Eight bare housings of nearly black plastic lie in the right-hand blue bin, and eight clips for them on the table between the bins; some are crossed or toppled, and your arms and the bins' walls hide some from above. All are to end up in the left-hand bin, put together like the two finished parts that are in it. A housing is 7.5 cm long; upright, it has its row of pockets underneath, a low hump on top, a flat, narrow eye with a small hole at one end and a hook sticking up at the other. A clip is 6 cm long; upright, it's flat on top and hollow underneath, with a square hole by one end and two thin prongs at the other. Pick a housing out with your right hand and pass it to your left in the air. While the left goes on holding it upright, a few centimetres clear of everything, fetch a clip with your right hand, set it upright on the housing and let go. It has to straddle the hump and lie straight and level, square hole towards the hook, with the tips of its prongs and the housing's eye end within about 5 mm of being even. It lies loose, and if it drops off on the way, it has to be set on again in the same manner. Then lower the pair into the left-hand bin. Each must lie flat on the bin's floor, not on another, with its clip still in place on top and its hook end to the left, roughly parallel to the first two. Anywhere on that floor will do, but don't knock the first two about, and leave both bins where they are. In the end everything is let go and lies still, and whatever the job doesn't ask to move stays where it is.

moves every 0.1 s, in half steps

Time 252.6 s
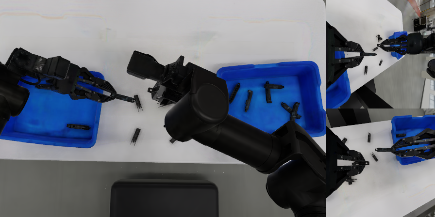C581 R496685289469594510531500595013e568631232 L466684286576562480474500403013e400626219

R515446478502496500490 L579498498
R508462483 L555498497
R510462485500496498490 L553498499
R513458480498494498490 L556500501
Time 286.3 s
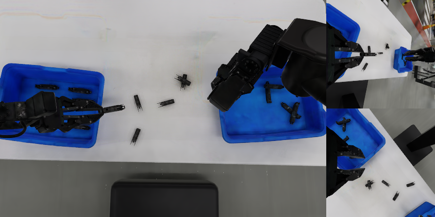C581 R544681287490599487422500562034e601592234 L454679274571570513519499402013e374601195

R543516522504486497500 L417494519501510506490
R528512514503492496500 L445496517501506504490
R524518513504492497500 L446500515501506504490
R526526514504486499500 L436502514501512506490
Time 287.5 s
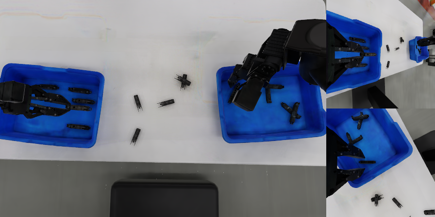C581 R560697295496600492412500547034e596598236 L428692278564576496493500400013e381612203

R504520503500496498500 L488528502
R504516503 L490524503500502502490
R502514500 L492520501
R502512500 L494516501500502502490
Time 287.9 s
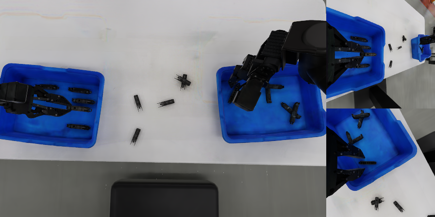C581 R561700296497600492411500546034e594599237 L427696279564577494491500400013e383616205

R502510500502498500500 L492516501
R500510500 L492516501502502502490
R502510500 L492516499
R502508500 L494510499
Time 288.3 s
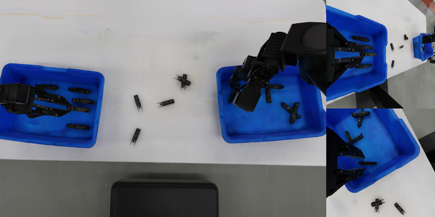C581 R562701296496600493411500546034e594600237 L426698279563577494490501401013e384617206

R498504500 L496506499
L496504499
L498504500
L498504500
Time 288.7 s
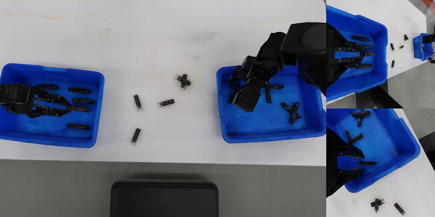C581 R562702296496600493411500545034e593600237 L426699279563577494490501401013e385617206

L496502499
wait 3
R502516500 L496520501
R504534503500502500500 L494536501
R502536498 L500538500
R502528498 L498530500
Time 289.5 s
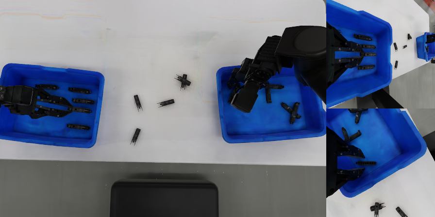C581 R562707296496600493411500546034e591603238 L425705279563577494490501401013e387620208

R500518500 L500520500498502500509
R502512500 L500514500
R500506498 L501506504501500504500
L500502502503500510500
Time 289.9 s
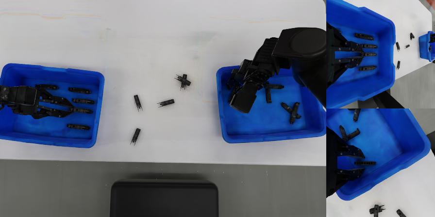C581 R562709296496600493411500546034e590604238 L425707279561579494489500401014e388621209

R500500500500502500466 L502500500502500516500
R502500500500502500466 L504502499502500518500
R502500500500500500476 L504500497503502525500
R502500500500500500487 L504500497504502531500
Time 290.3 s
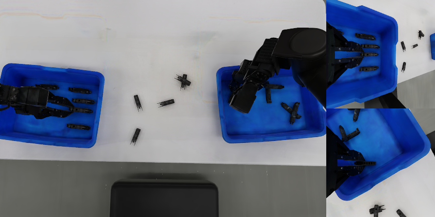C581 R562709296496600493411500546014e590604238 L424708279547588496490500400014e384617206

R502500500500500500487 L504500499504502531500
R500500500500500500487 L506500499502502531500
L506500499502502531500
L506500497504502531500
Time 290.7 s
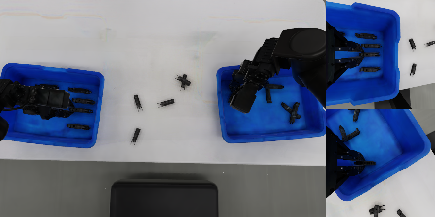C581 R562709296496600493411500546014e590604238 L424709279525597497490500401014e383615206

L506500497505502527500
L508500497503502523500
L510500499500502516500
L510500499501500510500
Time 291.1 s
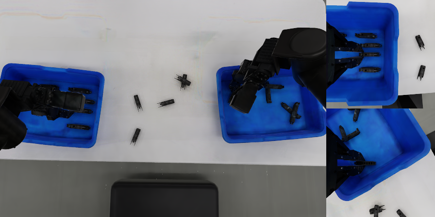C581 R562709296496600493411500546014e590604238 L424709279510599499489500401014e384615207

L506500499501500504514
L504500497
hold
L502500500500500500493
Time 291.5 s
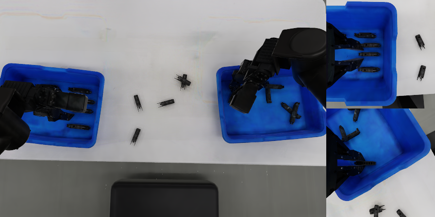C581 R562709296496600493411500546014e590604238 L425709279509600500489501401026e384615208

L502500500498500500490
L502500500500500500492
hold
hold
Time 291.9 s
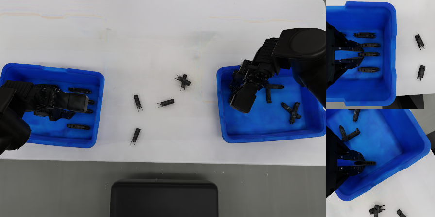C581 R562709296496600493411500546014e590604238 L425709279509600500489501401017e384615208

hold
hold
R500478500502502500490 L498490500
R498458500 L498480500
R491444505504504513490 L500470502
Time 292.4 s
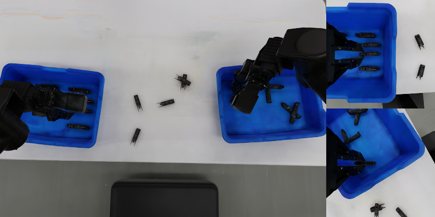C581 R562705295495600494412499547014e594602236 L424707278509600499489500401017e384614207

R485444506505506521490 L501464504
R492446501507510523490 L500454502
R484446500509510525490 L500448502
R484446500510510528490 L514454502492488501514
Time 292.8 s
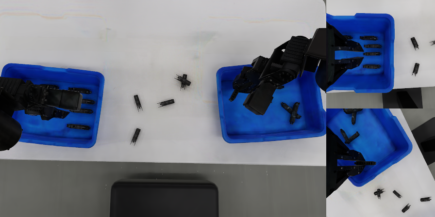C581 R560695295478598499417482553014e604598230 L424698278508600498491498400019e383612207

R484446502512512528490 L531462498482476502514
R486446502512512528490 L542466500480472497511
R484446500510510528490 L534468499480470497500
R482448498510512528490e541502453 L533468498478470497500
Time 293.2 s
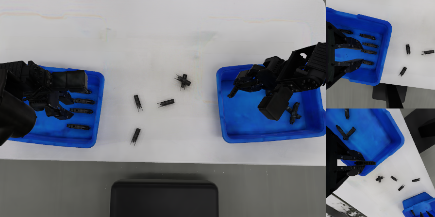C581 R557685295462592508426464557014e612595223 L429693277510599486510485402031e387613214

R482450498512512528490e539504451 L536468499480470497500
R473462492512512528490 L534470499480470495500
R463470491513510526490 L535470497479470493500
R453480486513510526490 L533468496479470493500
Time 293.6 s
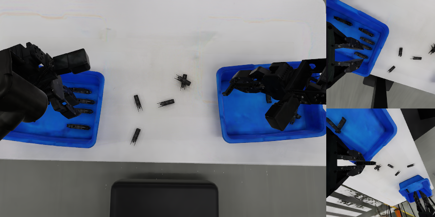C581 R550677295444580522442443558014e620596213 L437686276519594472532467411031e393614222

R453482486513510526490 L534468499481470491500e518476533
R452486483513510526490 L534468499481470491500e514472530
R450486485513510526490 L528466502483470492500
R450488483513510524490 L533468496483470490500
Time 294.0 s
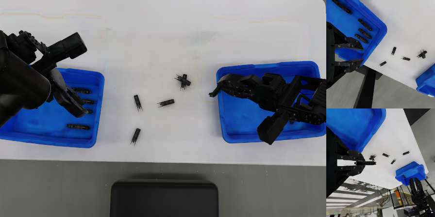C581 R541674293433567533457429556014e623597207 L443680275530589466546455424031e396611227

R450486483515510524490 L533470496481470487500
R450486483515510524490 L534468499484470486500e506486513
R450488481515510524490 L534468499484470484500e503486508
R450488481515510524490 L528464502486470486500
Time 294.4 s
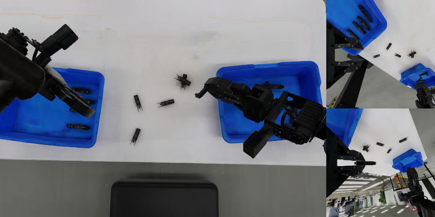C581 R530669291426546548478415548014e624600203 L451673273549579463557439444031e398608229

R450492479515510522490 L532468500486468484500
R450490481515510522490 L534466501488470482500
R446490479515510524490 L530460502488464482500e478450497
R446490479517510522490e488542496 L532458502487462480500e475466489
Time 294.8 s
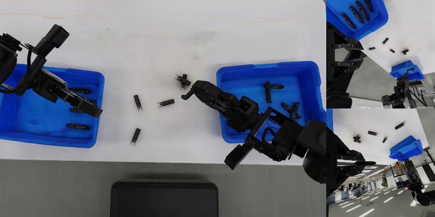C581 R522666289424529558495408539014e624604202 L457669272561571466558430458031e396603229

R444492478515510522490e484548498 L534456502487460478500e473488478
R446488483517510522490 L534458504489460476500
R446486483519510523490 L532462502491462477500
R446488483519510523490 L527470497491466479500e458502450
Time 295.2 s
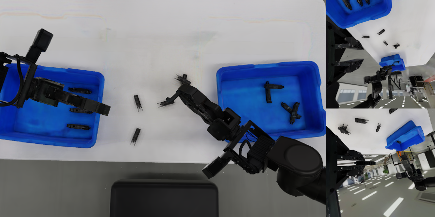C581 R511662287427505568514404523014e619615203 L465659272581556481553417481031e389604222

R444492478517508520490 L527474497493468479500e455488446
R448492481517510520490 L525478493494472481500
R450490483519510521490 L530478488497472479500
R448492483520510519490 L532476488497472479500
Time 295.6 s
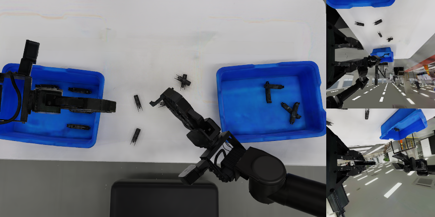C581 R501659284433484573530405506014e611625205 L471653273591542500542409494031e381602211

R450492485520510519490 L530478486497472479500
R467496490511506511490 L522486489500484488500
R486504496 L524504489
R500500502 L530506500
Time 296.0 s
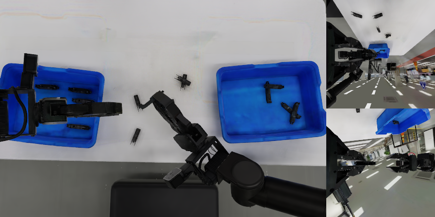C581 R496659282437475574536407499014e605632206 L476652272593536509536407498031e377602204

L530508500
L524508499
L520506501
L518504500
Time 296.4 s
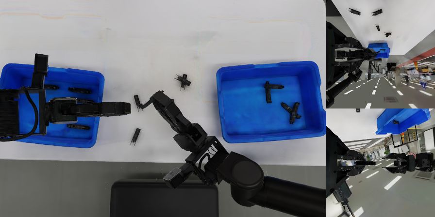C581 R496659282437475574536407499014e605632206 L480653272593536509536407498031e379604205

L516504500
L516504498
L516506498
L512504500
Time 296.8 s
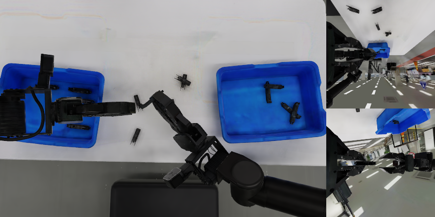C581 R496658282437475574536407499014e605632206 L483654272593535509536407498031e379605206

L506502499
hold
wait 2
L514504498498502500500
L529508498
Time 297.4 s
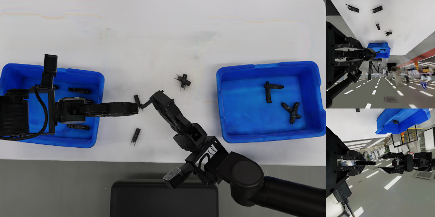C581 R496658282437475574536407499014e605632206 L485655272593536508536407499031e380606207

L530508500
L524506501500502502500
L516506500
L512500502
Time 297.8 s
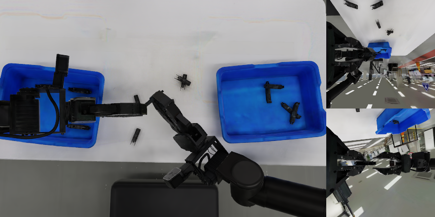C581 R496658282437475574536407499014e605632206 L489656272593536506537407499031e382608209

L504500503
hold
L502498500500500498469
L502498500500500498469
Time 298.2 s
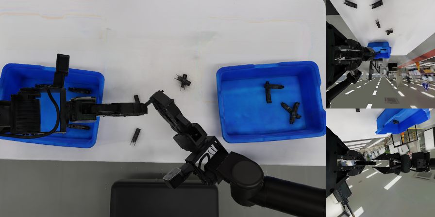C581 R496658282437475574536407499014e605632206 L489656272593536507536407499018e382608210

L500500500500500500478
L500500500500500500487
L500500500500500500487
L500500500500500500487
R500500498500500500517
R500500498500500500517
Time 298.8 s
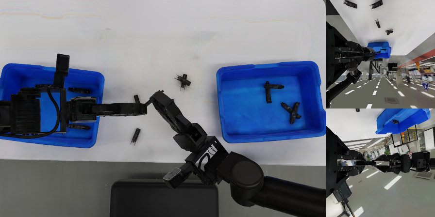C581 R496658282437475574536407499019e605632206 L489656272593536507536407499013e382608210

R500500500500500500515
R502502500500500500507
hold
hold
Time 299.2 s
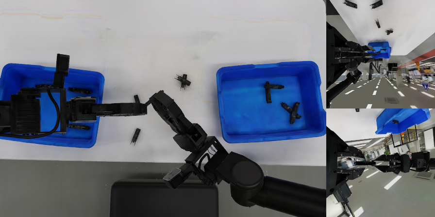C581 R496658282437475574536407499029e605632206 L489656272593536507536407499013e382608210

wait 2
R507504491
R514506484
R524512471
R529512464
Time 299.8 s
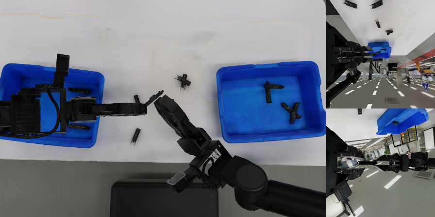C581 R499659278437474574536407498030e608631204 L489656272593536507536407499013e382608209

R546498476 L499506496503496506490
R558478490 L499512494506494513490
R566466501 L498512488508496515490
R535488507489502489500 L498514486510494519490
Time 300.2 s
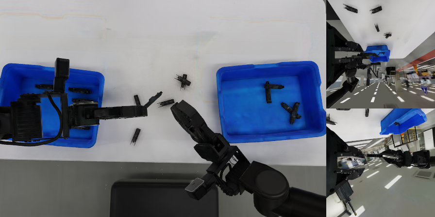C581 R510658276437478574534406501030e615624199 L489659271589544512545411496013e380606206

R507516511477504479500 L496518485511492522490
R493520509471502478500 L496516481513492522490
R493522509471502476500 L496518483513492522490
R494520511473504476500 L498518482513494522490
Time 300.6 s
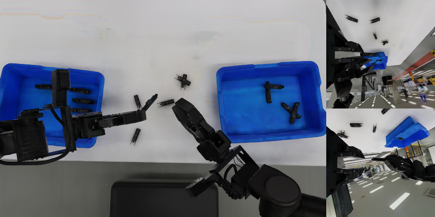C581 R510664278437506577517404521030e618620199 L488663269579557523560420492013e377603201

R493520509473504478500e501496504 L499518480513494522490
R492520511473504478500e497500510 L499518480511492522490
R492522511473504478500 L499518480511492522490
R489520511473504478500 L498518482513492522490
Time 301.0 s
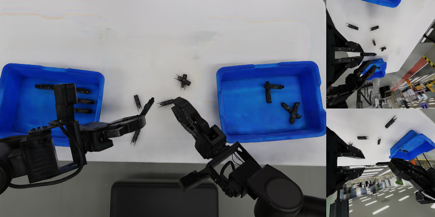C581 R509672279443534575501409542030e617619202 L487667266567566534573432489013e376602199

R489518511473504478500 L496518481513492522490
R489516511470502480500 L499520480513492520490
R488518513470502480500 L499520480513492520490
R490516517473504478500 L501520478512492520490
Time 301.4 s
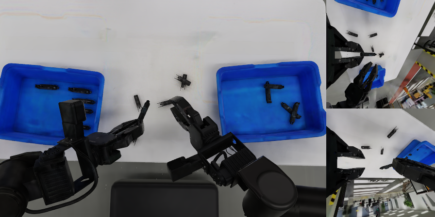C581 R508679280453560565488423562030e612619211 L485671264553572545584447488013e376605198

R488518515473504478500 L501518478512492520490
R490520515472504480500 L501518480513492520490
R490524513470502480500 L501520480513492520490
R492524515471502478500 L501522478512492520490
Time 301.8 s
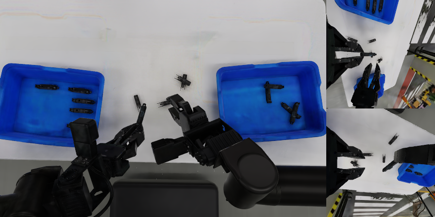C581 R507684281463577552480439577030e604619221 L484674262539573555591460488013e379611199

R492522517473504478500 L501522478512492520490
R492522515471504478500 L501520480513492520490
R492524513471504478500 L501522480513492520490e529558494
R494524517471504478500 L499522480513492520490e532558490
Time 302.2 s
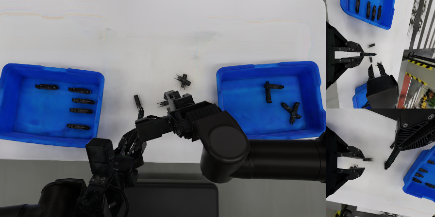C581 R506691282480593530474466590030e589614234 L484678259522571567597478491013e385623200

R494526513468504480500 L496524481513490520490
R496526518470504480500 L496524481513492520490
R496526516472504480500 L499526480512492518490
R498514512484502486500 L498518488507496511490
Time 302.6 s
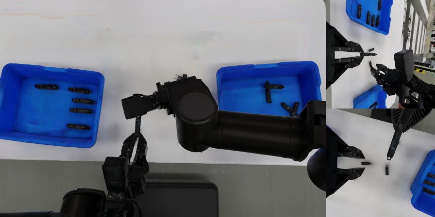C581 R505697284494599510473489596030e576610241 L483681256509566575599491496013e391632199

R499512510491502493500 L499514490503498508490
R499516504493502495500 L496506497507496509490e512522483
R500518502493500495500 L501508494505498507490e513524478
R498516500495500495500 L497510494503498504490
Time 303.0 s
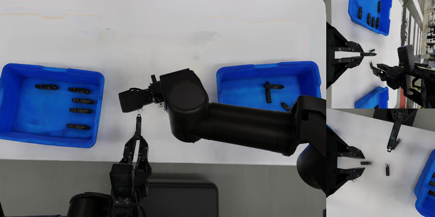C581 R505700285497600504473495596030e571610243 L483683255505563577600496497013e394636196

R500514502495500495500 L496506497503496504490
R498514500494500497500 L497506496503496506490
R500514502494500497500e484512498 L499506496503498506490
R498510500 L498506498e505514474
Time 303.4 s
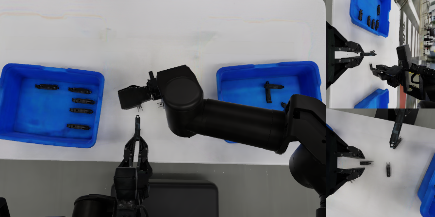C581 R505702285500600501473499596030e568611243 L482684254501562579600500499013e396638195

R496504497 Le501510476
hold
hold
hold
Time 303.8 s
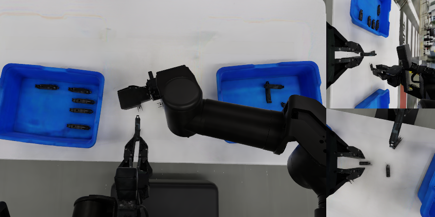C581 R505703285500600500473500596030e568612243 L482684254501562579600500499013e396639193

hold
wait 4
R498516502
R498534502
R498536498
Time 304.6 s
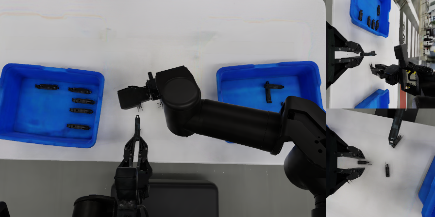C581 R504706285500600501473499596030e567613242 L482684254501562579600500499013e396639192

R501530496 Le501508478
R500520498 Le502510472
R500516498
R500508500
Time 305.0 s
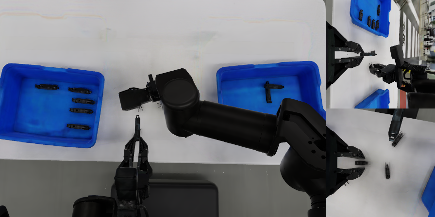C581 R504710285500600500474500596030e566615241 L482684254501562579600500499013e397640190

R500504500
R500502500500500500470
R500502500500500500470
R500502500500500500479
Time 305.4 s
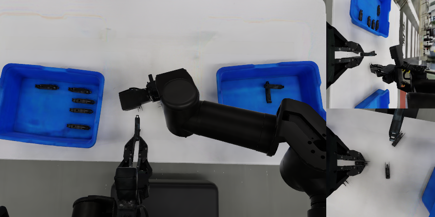C581 R504710285500600500474500596013e566615241 L482684254500562579600500500013e397641189

R500502500500500500488
R500502500500500500488
R500502498500500500488
R500482498500502500490
R500462498500504500490
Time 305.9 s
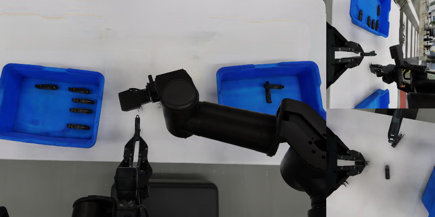C581 R504708284500600500474500597013e565615242 L482684254501562579600500499013e397641189

R498456502500518500490 Le503508478
R494462501500530500490 Le504508472
R489468494500536502490 L498502498
R487470492500538502490
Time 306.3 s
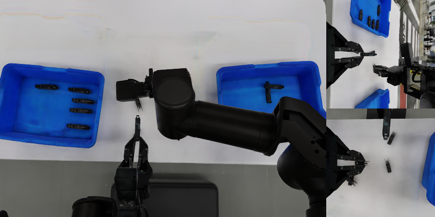C581 R504701284501600500496500600013e564614242 L482684254501562579600500499013e397642186

R487472490500538502490
R485472492500538502490 Le504508472
R487474490500538502490 Le506510467
R487468492497536504490
